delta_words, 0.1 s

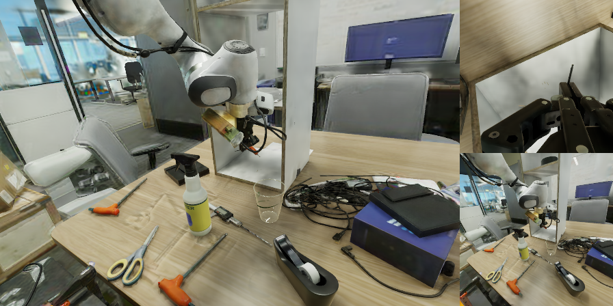R 18 304 703, -2 90 43, -59 -36 72, 1. Camera 486, -3 42 91, 100 8 0

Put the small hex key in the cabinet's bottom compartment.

R right 16 down 32 away 37 tipaway 2 ccw 1 tipright 11 close 1
